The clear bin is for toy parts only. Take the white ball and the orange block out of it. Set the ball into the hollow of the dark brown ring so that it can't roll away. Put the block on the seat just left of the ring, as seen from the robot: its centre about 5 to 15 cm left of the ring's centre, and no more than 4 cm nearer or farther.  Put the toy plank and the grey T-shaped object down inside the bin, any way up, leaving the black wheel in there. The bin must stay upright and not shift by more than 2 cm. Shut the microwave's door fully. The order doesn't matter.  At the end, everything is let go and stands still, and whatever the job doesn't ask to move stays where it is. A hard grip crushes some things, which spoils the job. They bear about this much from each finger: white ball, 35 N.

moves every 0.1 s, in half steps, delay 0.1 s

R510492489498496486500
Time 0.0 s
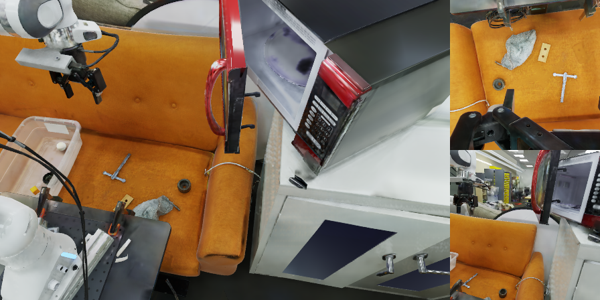C559 R404675393499597475405507530087e378567300

R519484480498494469500
R526474471496490457500
R527466463497490449500
R528462458497490447500
R531458452498490445500
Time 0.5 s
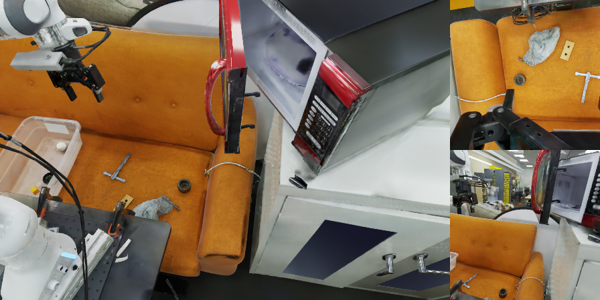C559 R408672391522594473407528523087e376567297

R531458450498490445500
R533458450498490445500
R533458450498490445500
R535458452498490445500
R535458452498490445500
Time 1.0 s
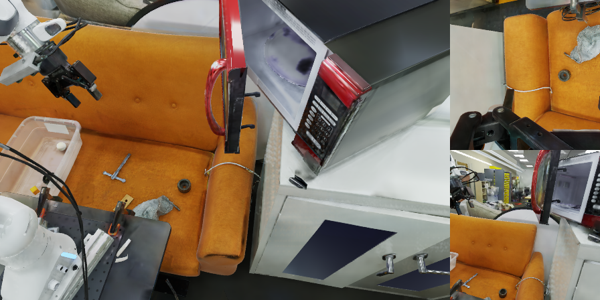C559 R413667384552581474419557515087e371568290

R535456454498490445500
R535456454498490443500
R535454454498490443500
R534454456498490443500
R534454456500490443500
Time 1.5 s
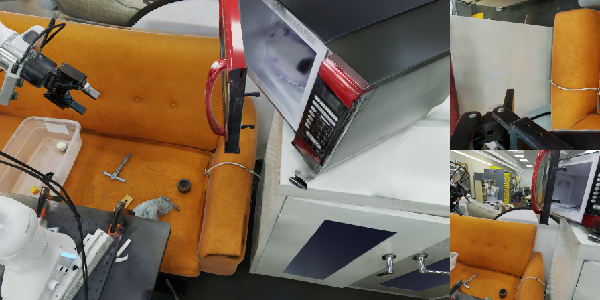C559 R418662378575562477438578508087e368569286

R534454458500488445500
R534454458500488445500
R534452458498488443500
R534452458498488443500
R534452460500488443500
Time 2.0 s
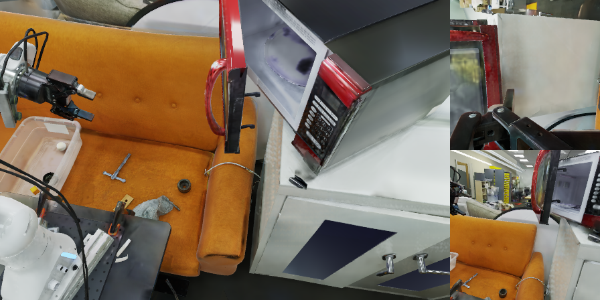C559 R423656372592534482466594502087e364570282

R534452460500488443500
R526462471502492460500
R519470482502496474500
R511476492502498486500
R508476497503500490500
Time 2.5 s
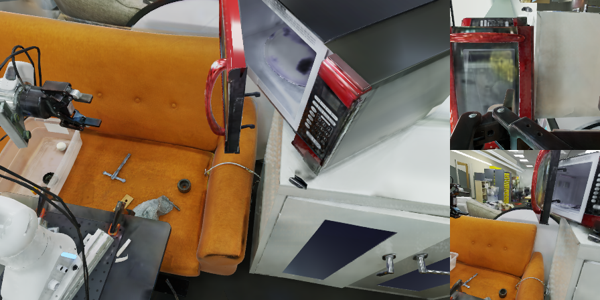C559 R427652367599510488490599499087e362571281

R508478497503500492500
R508480497503500492500
R507486497503500494500
R505492497
R502496498
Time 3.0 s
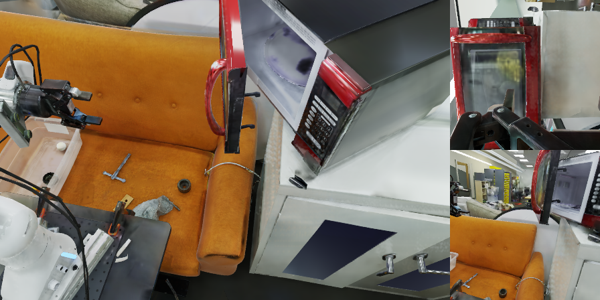C559 R428649366599507488493600501087e362571280

hold
hold
hold
hold
R522498501498500500460
R545496498498498500460
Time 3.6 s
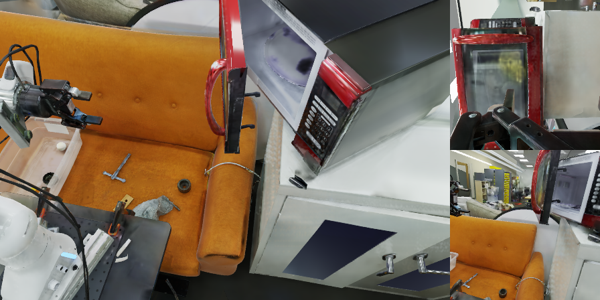C559 R428649366599506488494600501084e361571280

R571494498500496502460
R587498496499494504460
R593498497499492506460
R594498495499492508460
R592498495499492508460
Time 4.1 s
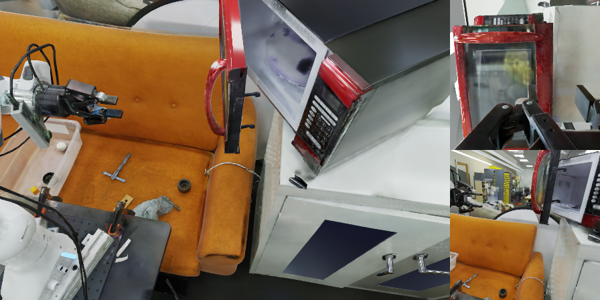C559 R441646366599504490497600501040e361572278

R591496497497492508465
R591496497497492508475
R591498499497492508485
R591500499497492508495
R591500501497492508500
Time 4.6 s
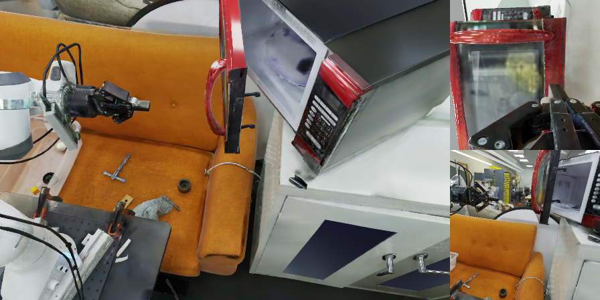C559 R461644364600503494497600501000e360572277

R592502503499492508500
R594500507501492508500
R597502512501492508500
R599506514501492508500
R601512516501494510500
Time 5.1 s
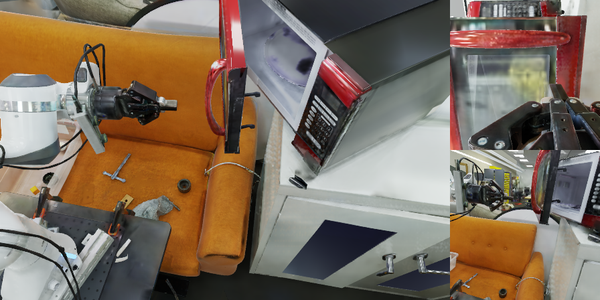C559 R477641363600503499497600499000e361571280

R602514519501494510500
R598516522503496508500
R594516523503498508500
R588520523501498508500
R587520525501498508500
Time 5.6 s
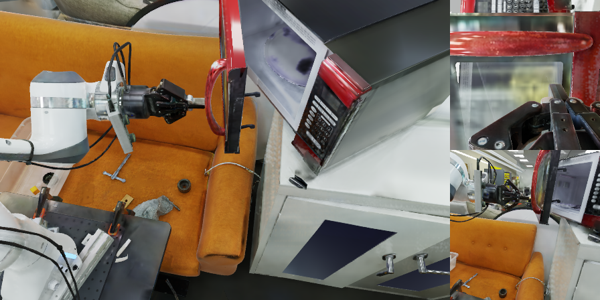C559 R492640364600503500497600499000e368569287

R585520524501498508500
R586520522501498508500
R586520522501498508500
R588520523503498508500
R588520523503498508500
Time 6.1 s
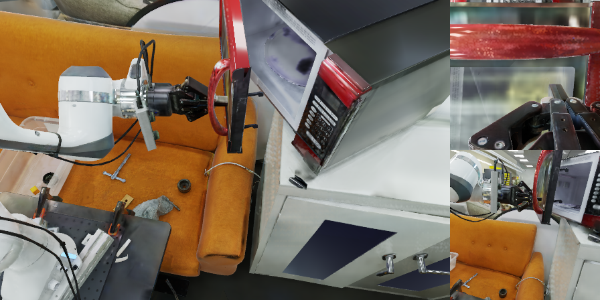C559 R504640365600504500496600499000e375567294

R589520525501498506500
R587520525501498506500
R587522526501498506500
R577522525501498506500
R568522522501498506500
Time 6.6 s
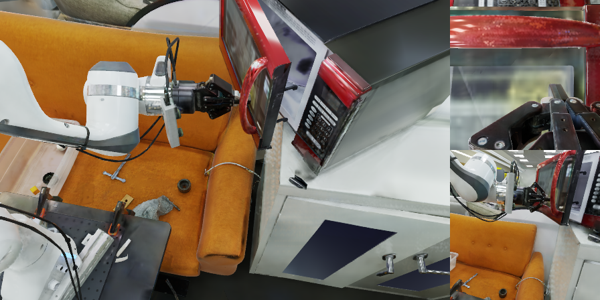C559 R517640367600504500496600499000e383567301

R558520520501498506500
R554520520501496506500
R546518517501496506500
R542518516501498506500
R538516514501498506500
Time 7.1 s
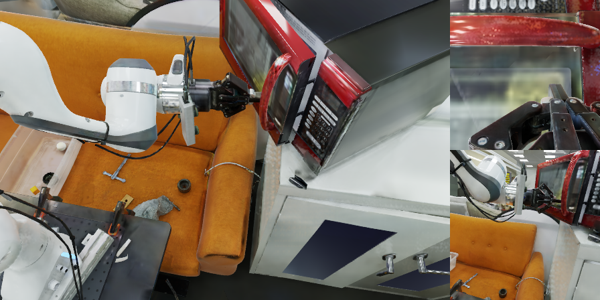C559 R524641369600504500496600499000e389568306

R538516514501498506500
R542516514501498506500
R548516515501498506500
R546516515501498506500
R548518515
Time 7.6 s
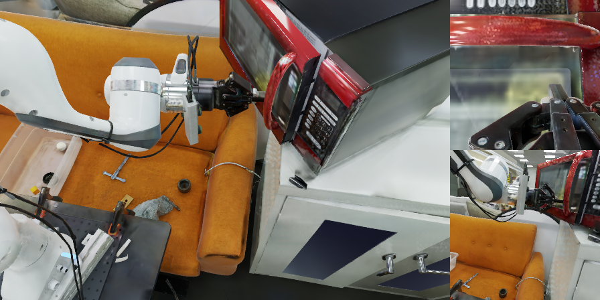C559 R526641369600505500495600499000e391568307

R551518513
R545518510
R535516509
R523516511
R516514512501496504500
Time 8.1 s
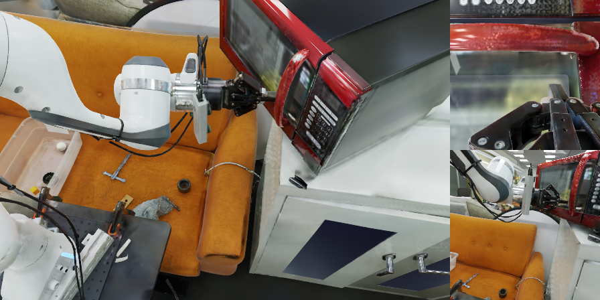C559 R531641370600505499495600499000e393569309

R512514512501496504500
R511514510501496504500
R511514508
R511512508
R511512508
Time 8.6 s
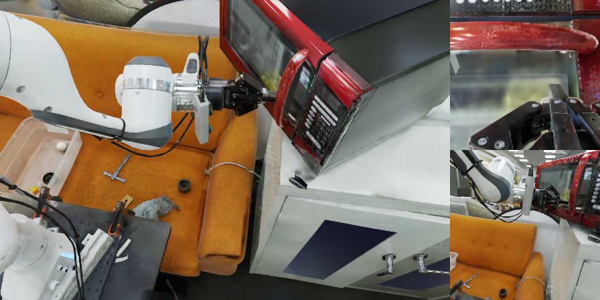C559 R531641370600506500494600500000e394569309

R511512508
R511510508
R511510508
R511510508
R511510508
R511510508
R511510508
R487516508
R465524507
R438534507501500506500
R414540506501502508500
R401542500504508517500
R394538493505516525500
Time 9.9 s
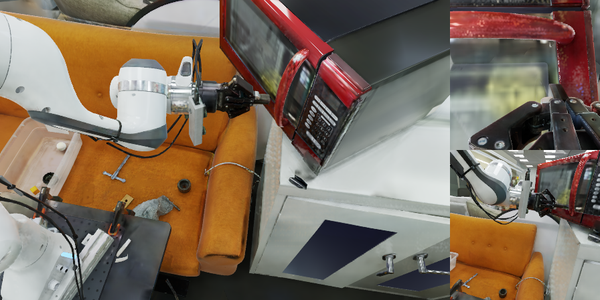C559 R524648373599511502489599500000e392569309

R393538487503520533500
R395542487502522541500
R396548489504522545540
R400554490503522549540
R402560492503520549540
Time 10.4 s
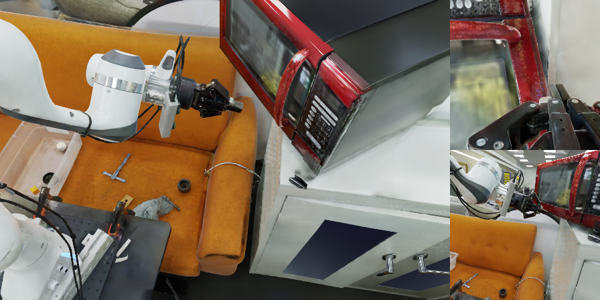C559 R510656373595531491469595507008e387568306

R404564494503520551540
R406568495503520551540
R408568497503520551531
R407570499503518551522
R409572501503518551513
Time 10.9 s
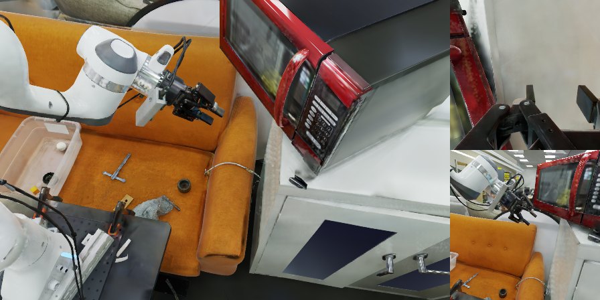C559 R496668373579559481444581517054e385567305

R411574502503518553500
R415576504503518553500
R417578504503518553500
R420580507503518553500
R422582509503518553500
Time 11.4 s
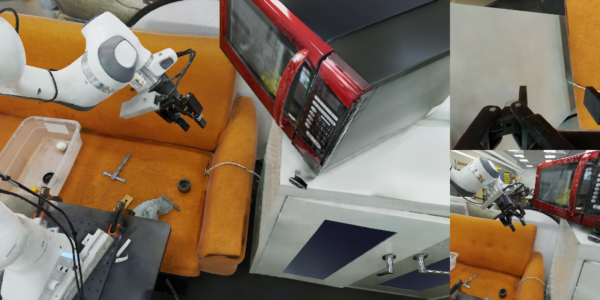C559 R480682375552582476424557531063e387568307

R424582509503518553500
R424582509503518553500
R422580509502518555500
R422580511502518555500
R422580511500518555500
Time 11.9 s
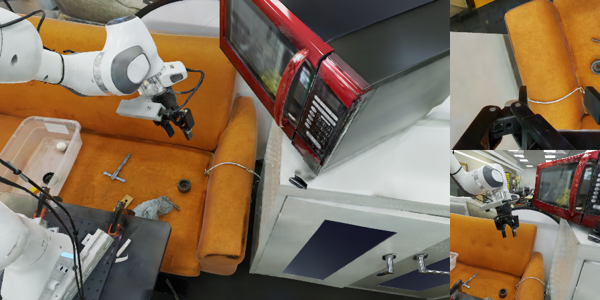C559 R469694376525594477416533542063e391569312

R420580511501518553500
R420578511501516553500
R420578511500512544500
R420576511499508534500
R420576511497504524500
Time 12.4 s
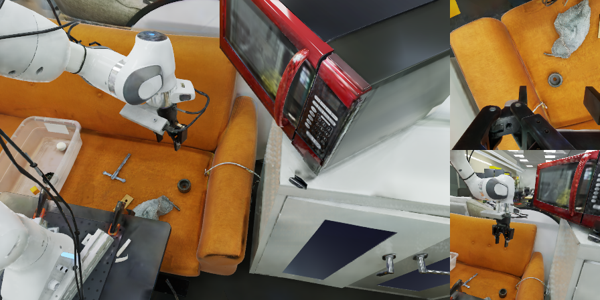C559 R457710378495598479416507553063e397572322

R417578515498500516500
R415580518500500512500
R413582514501500508500
R412582510499502508500
R414582508499502506500
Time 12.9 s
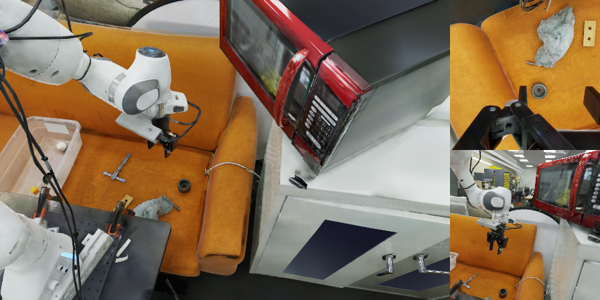C559 R446724381491597478415504552063e400576330

R414580508499504506500
R414582506499504506500
R417582504499504506500
R417582502499504506500
R419582503499504506500
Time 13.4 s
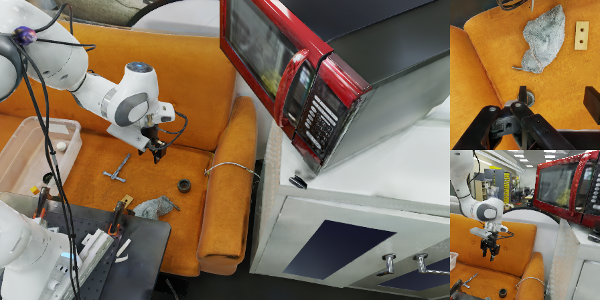C559 R435739383490597478415503552063e402581339

R419582503499504506500
R421582501497504504500
R421584501497504504500
R421584499497504504500
R423586499497504504500
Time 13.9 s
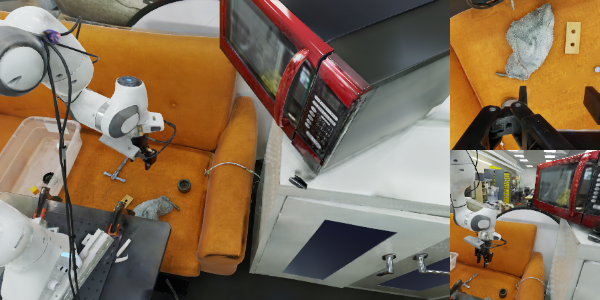C559 R425752385490597479415503552063e404588348

R428586498497504504500
R429586500497504504500
R433588501495504503500
R433588501495504503500
R435590501495504503500
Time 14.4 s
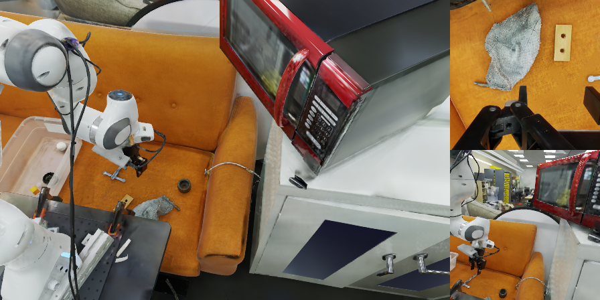C559 R413768386489597479415502552063e404600359

R437592499497504504500
R440594498498504502500
R442594496496504501500
R456570494496504501500
R461564492496504501500
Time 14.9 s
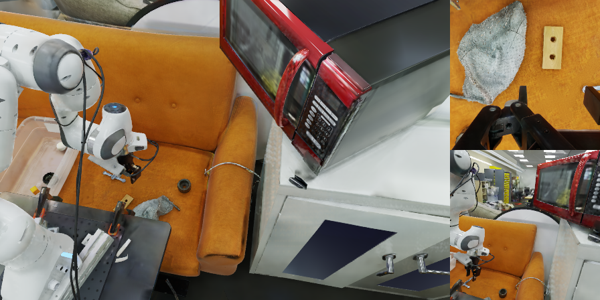C559 R405783386489597479414501552063e404612368

R467556493496504501500
R469552492496504501500
R471544490
R475540490
R477534489
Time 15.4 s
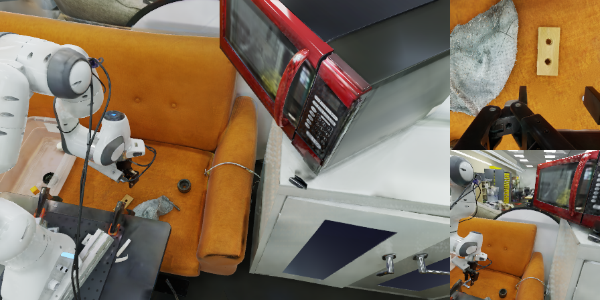C559 R401792386488597479414501552063e404620372

R479528489
R480526487
R480524487
R480522487
R480522487
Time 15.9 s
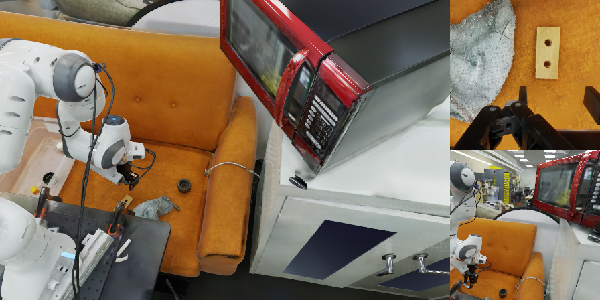C559 R400796386488597479415501552063e404625373

R482518487
R484512488
R485506490
R485502490
R485502490
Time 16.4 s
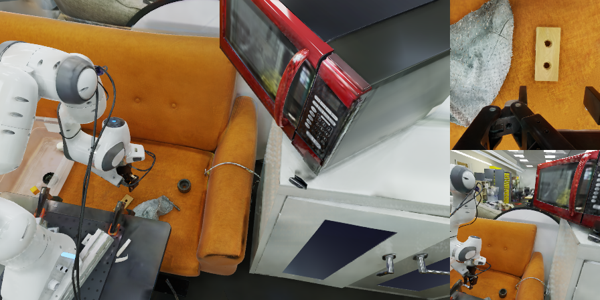C559 R400798386488597479415501552063e403627374

R487500490
R489500490
R495498491
R499498492
R503496494
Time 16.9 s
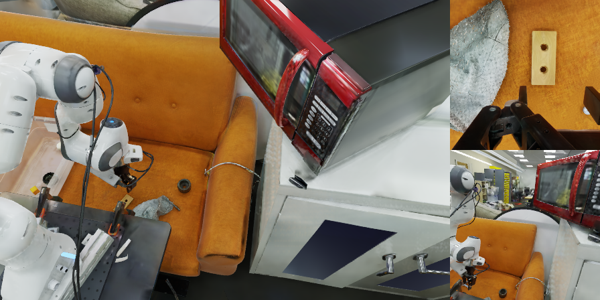C559 R398799385488597478416502553063e402627375

R503496494
R503496494
R503496494
R503496496
R504496499
R504496499
R504496501
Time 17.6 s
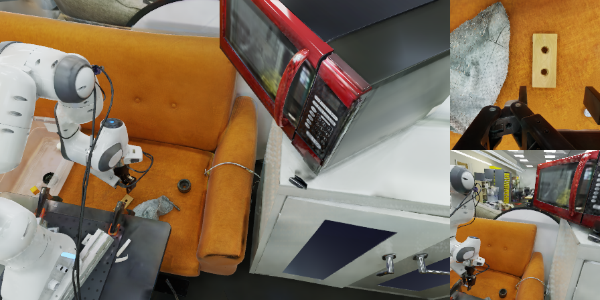C559 R398799384488597477416502553063e402628375

R502496500
R502496502
R500496502
hold
hold
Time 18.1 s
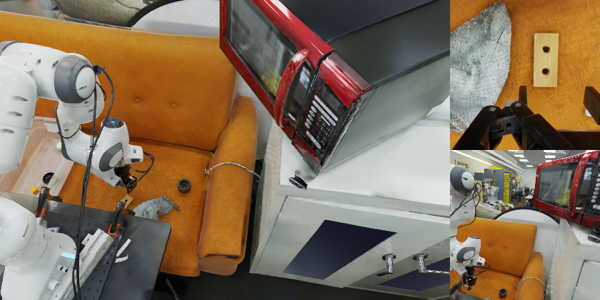C559 R398798384488597477415502553063e402627375

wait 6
R491520491
R485542480
R478568471
R474590468
R480582481
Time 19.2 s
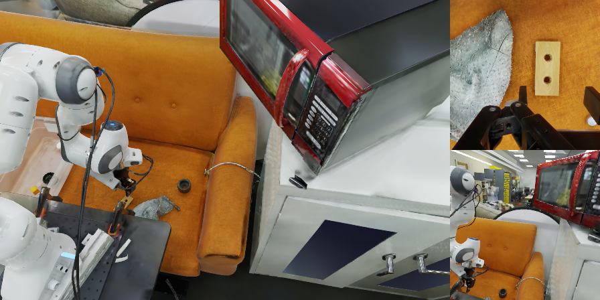C559 R396802379487596475415502553063e402631375

R485586492507502497500
R490582501507502497500
R491578505507502497500
R491568505507502497500
R493562507507500497500
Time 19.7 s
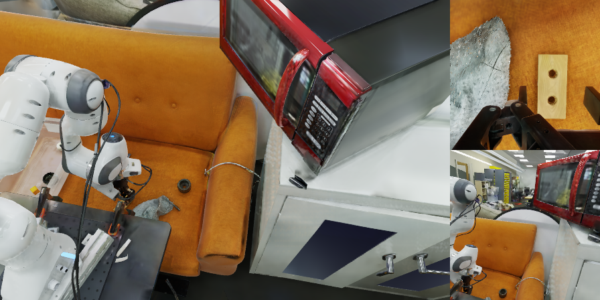C559 R394811376487596475415502553063e403640377

R493556507507500497500
R495552507507500497500
R495548507507500497500
R495548507507500497500
R495546507507500497500
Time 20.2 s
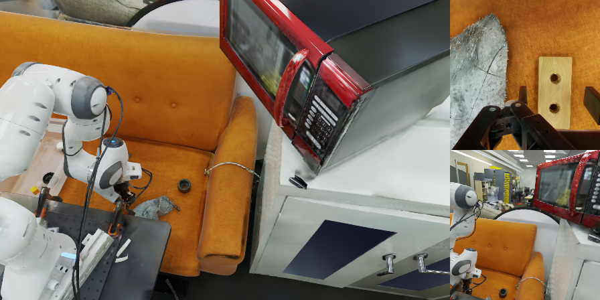C559 R393817375487596476415502553063e402646377

R495546505507500497500
R495540505505500497500
R497534508
R497530510505500497500
R499526510505502497500
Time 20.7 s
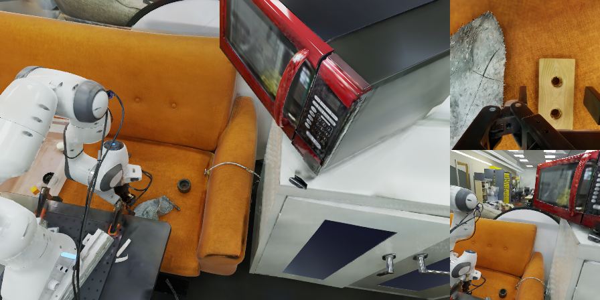C559 R393820375487596476415502553063e402649378

R499524508505502497500
R499524506
R497522504
R498516502
R500510502
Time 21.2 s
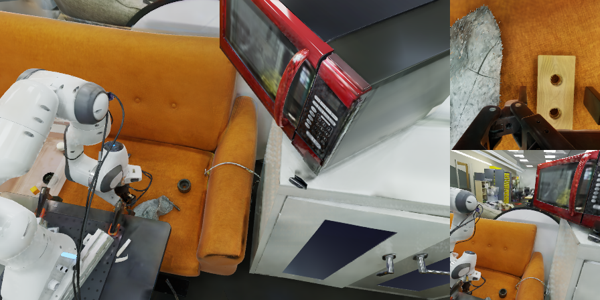C559 R393822376488597477415502553063e402651378

hold
R504498503
R504494503
R502494500
R502494498
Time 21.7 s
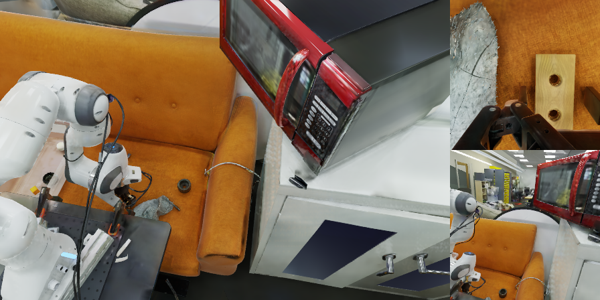C559 R393824376488597478416502554063e401653378

R502494498
R502494498
R500494498
R500494498
R500494498
R500494498500498500460
R501494496500498500460
R499496496500498500460
R499498494500500500460
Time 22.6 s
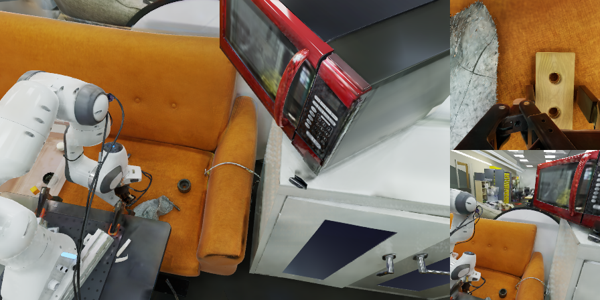C559 R393823376488597478416502554045e401652378

R501500496500500500461
R500502498500500500462
R500502502500500500462
R500502502500500500462
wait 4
R497476504
R495452507
R488412510
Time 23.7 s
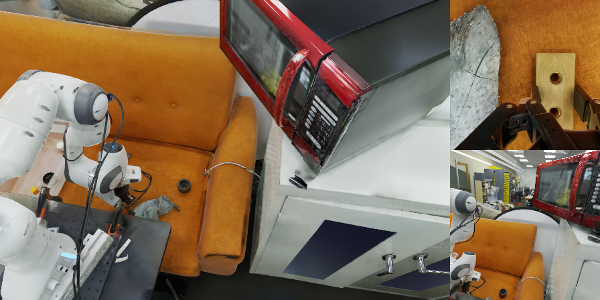C559 R393822376488597478416502554039e401650378

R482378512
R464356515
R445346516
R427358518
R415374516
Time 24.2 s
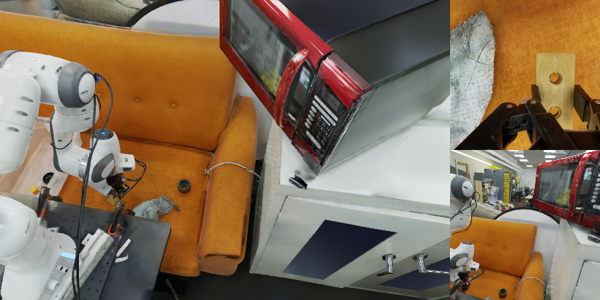C559 R389804381489597480415502553036e397634377

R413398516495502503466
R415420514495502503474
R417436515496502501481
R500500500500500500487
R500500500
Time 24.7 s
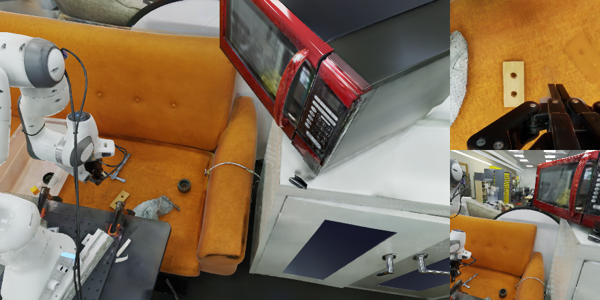C559 R373788387489597481415501553000e387619375

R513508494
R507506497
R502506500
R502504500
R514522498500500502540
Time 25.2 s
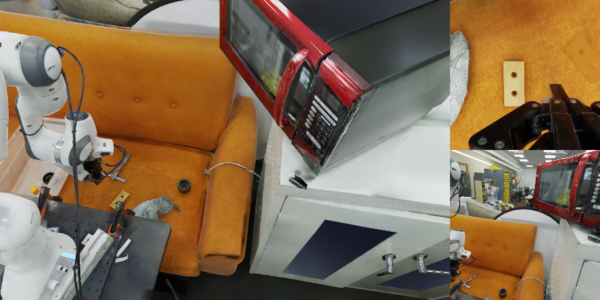C559 R375789386490597480415502553000e386619375

R525540497499500504540
R537562497499498504540
R545578498499498504540
R546590501499496504540
R542596500500496502531
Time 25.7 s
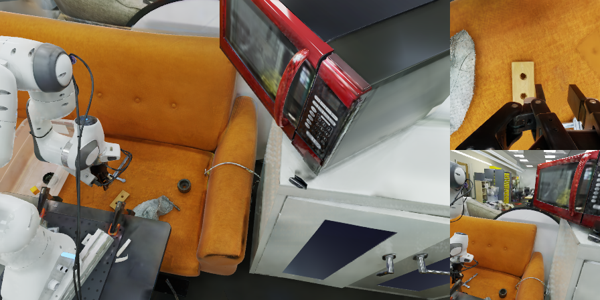C559 R380795384488597479416502554035e390624376

R536598501500494502522
R532598503500494502513
R522576505502494502500
R515570506
R511564506
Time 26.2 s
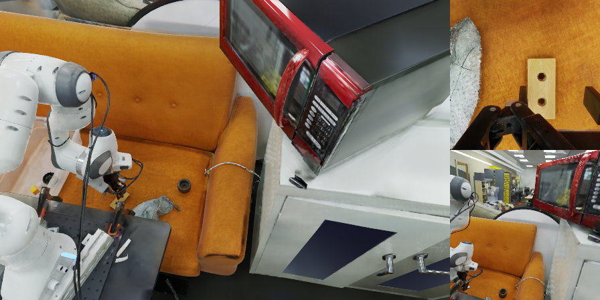C559 R386809382487596477416502554062e396638379

R511560506
R509552505
R507546505
R505540505
R505534505
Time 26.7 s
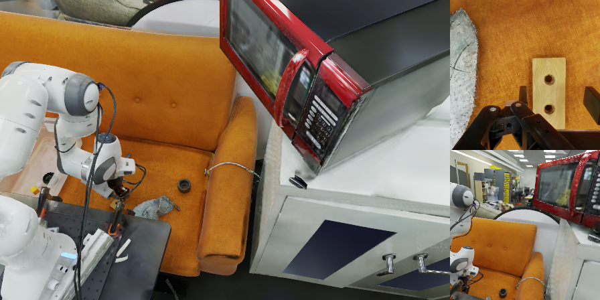C559 R387817381487596477416502554062e397646379

R505532505
R505530505
R503530505
R503528505
R503524507
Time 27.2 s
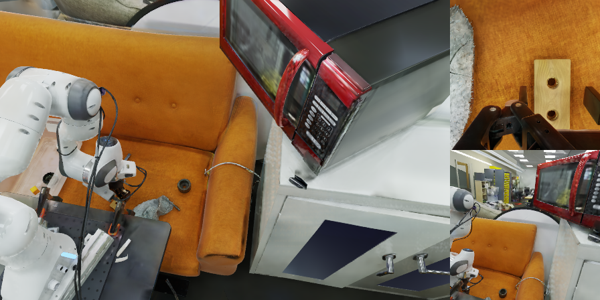C559 R387821380487596477416502554062e397650379

R505518507
R505514507
R505510507
R505508507
R505508507
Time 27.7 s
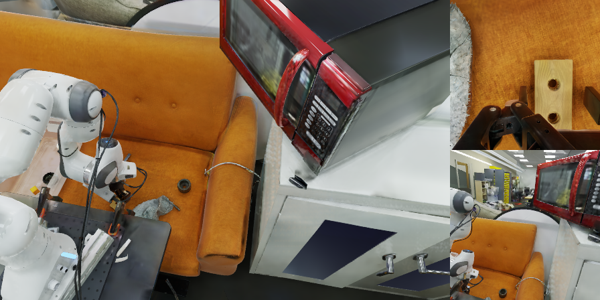C559 R387822380487597477415501553062e397651379

R503508505
R504506503
R502504502
hold
hold
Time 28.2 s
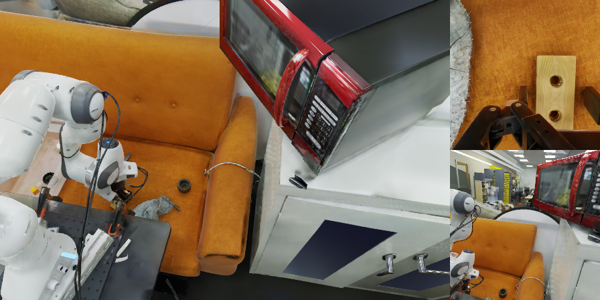C559 R388823381487597478414501552062e398652379

hold
hold
hold
R498498500500500500460
R498498500500500500460
R498498500500500500460
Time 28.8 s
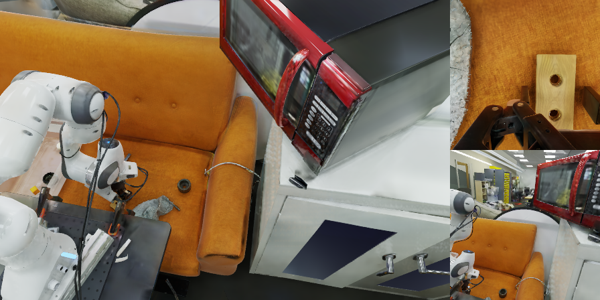C559 R387823382487597478414500552049e398652379

R501500496498502500460
R505498491498502498461
R505500491498502498462
R505500491498502498462
R505500491
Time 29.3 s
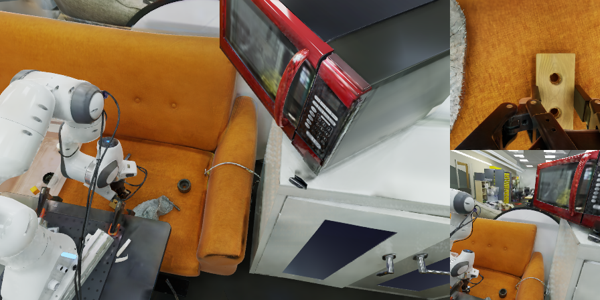C559 R387823382487597479414500552039e398651379

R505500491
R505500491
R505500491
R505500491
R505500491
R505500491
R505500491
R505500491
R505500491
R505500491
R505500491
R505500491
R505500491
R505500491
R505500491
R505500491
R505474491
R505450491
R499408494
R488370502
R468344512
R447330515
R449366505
